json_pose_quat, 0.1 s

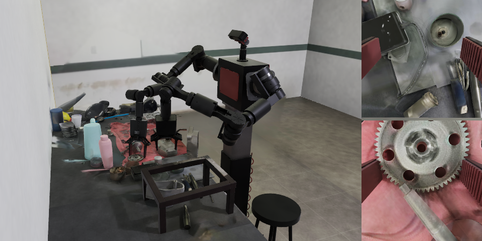R 599 4 10, 13 19 -97, 82 -57 0, 82. L 508 289 171, -13 -40 -91, -96 27 1, 84. Camera 937 1676 851, -32 -88 -34, -94 34 0
{"right": {"position": [0.599, 0.004, 0.010], "rotation": [0.055, -0.881, -0.459, -0.102], "gripper": 0.082}, "left": {"position": [0.508, 0.289, 0.171], "rotation": [0.176, 0.589, -0.779, 0.126], "gripper": 0.084}}

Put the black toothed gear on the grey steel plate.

{"right": {"position": [0.588, 0.023, 0.015], "rotation": [0.059, -0.880, -0.460, -0.103], "gripper": 0.072}, "left": {"gripper": 0.086}}
